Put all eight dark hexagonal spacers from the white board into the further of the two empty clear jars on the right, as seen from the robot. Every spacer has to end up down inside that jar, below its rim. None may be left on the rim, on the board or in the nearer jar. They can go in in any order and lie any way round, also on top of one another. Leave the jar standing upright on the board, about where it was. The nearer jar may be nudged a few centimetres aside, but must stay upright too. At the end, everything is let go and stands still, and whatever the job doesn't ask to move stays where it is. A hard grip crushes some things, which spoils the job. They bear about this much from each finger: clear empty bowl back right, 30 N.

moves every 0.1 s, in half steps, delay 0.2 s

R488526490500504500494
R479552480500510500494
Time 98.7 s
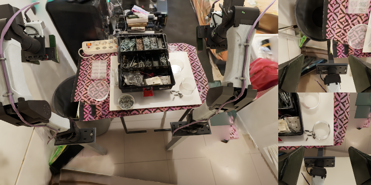C563 R579638374498588547600500504087 L403639362498589546600499505087

R479544480502510501500
R478532483511516499489
R478534488516520496489
R474550480513522497493
R474552482513526497487
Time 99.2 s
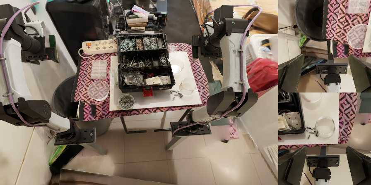C563 R575649369498591542600501501074 L403639362498589546600499505087

R477552487515530498487
R478550490515532498492
R478552488515534498487
R478554488515536498487
R478552488515534498492
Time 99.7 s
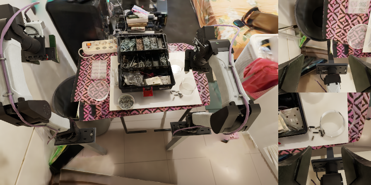C563 R568664362504591542600500491056 L403639362498589546600499505087

R480554488513536497487
R478554488515536498488
R480554488515536498493
R479556486515536500489
R480554488515534500489
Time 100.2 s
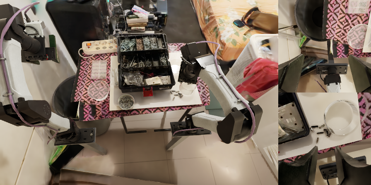C563 R561679356511591541597498478034 L403639362498589546600499505087

R482550491515532500493
R488530499515528500500
R493524502515524500493
R495522503513520499493
R496526499509516498500
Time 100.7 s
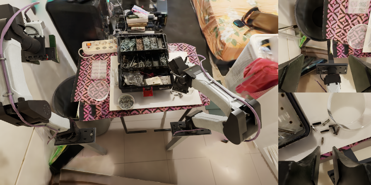C563 R556691352517590541594498465022 L403639362498589546600499505087

R498522499507514498500
R499518502507512496500
R502518501505510495500
R502516501505510495500
R504516499505508495500
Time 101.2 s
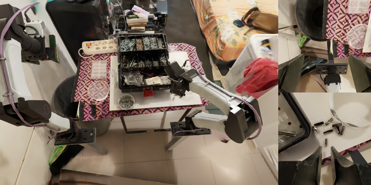C563 R554696351518589542591501460017 L403639362498589546600499505087

R504516499504508495500
R504512499504508495500
R506506502504506495500
R508502502504506495500
R510500501504504493500
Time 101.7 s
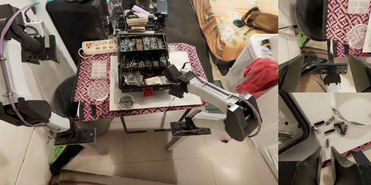C563 R553699350519589542590501457017 L403639362498589546600499505087

R510500501504504493500
R510500501502504492500
R510500501502504494500
R509500498
R505500497
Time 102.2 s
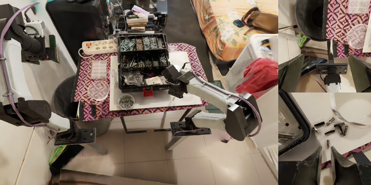C563 R553700350521588543590501456017 L403639362498589546600499505087

R503500497
R503500497
R501502496
R501500496
R500514492
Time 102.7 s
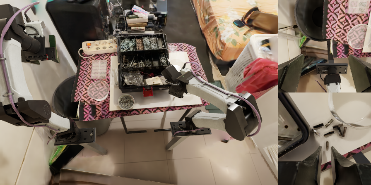C563 R554700351522587544589500455017 L403639362498589546600499505087

R501526488
R499532487
R497524495
R492516506505500505500
R491512510507500506500
R490512512505500505500
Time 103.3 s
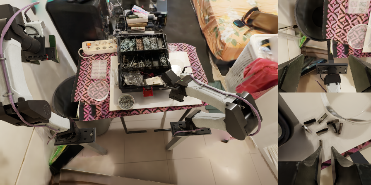C563 R555705347524588541590496456017 L403639362498589546600499505087

R490514512505500504500
R491516510
R494518507
R496518501
R497516497
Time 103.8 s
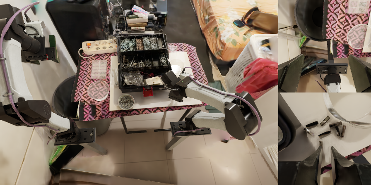C563 R555706348523587544590499455017 L403639362498589546600499505087

R497516495
R498516493
R498516493495498503500
R498516491495498503500
R498518491493500502500
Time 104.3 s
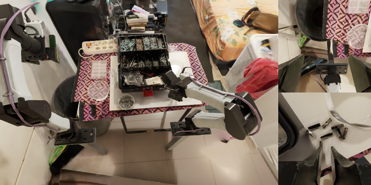C563 R555706349523586546589500455017 L403639362498589546600499505087

R499518489493498502500
R499518489493498502500
R498516491493498502500
R499518489493498502500
R499518489493498502500
R499518489493498502500
R499518489493498502493
R499518489493498502493
R499518487491498502500
R502518486492498500500
R502518486490498499500
R502516486492498500500
R502516486492498500490
R502514486492498500490
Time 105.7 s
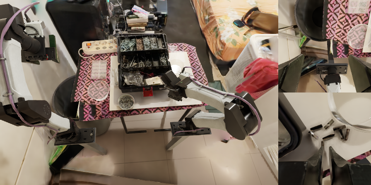C563 R554706350522586547589501455010 L403639362498589546600499505087

R502516484490498499500
R505514483490498499500
R502514484492498500500
R503514482490498499500
R502496486490498499500
R501478488492498500500
R501456488490498499500
R504436487490498499500
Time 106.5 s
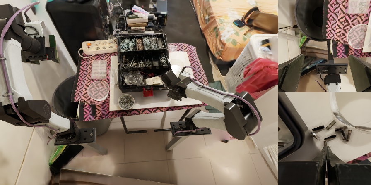C563 R553706351521585548589503455000 L403639362498589546600499505087

R499410496
R496394499
R499418498
R504450493
R507474490
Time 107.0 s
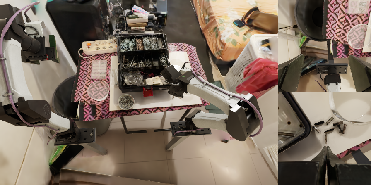C563 R553696350522587545590500456000 L403639362498589546600499505087

R502478494
R498476499
R498476501
R495478505
R496484505
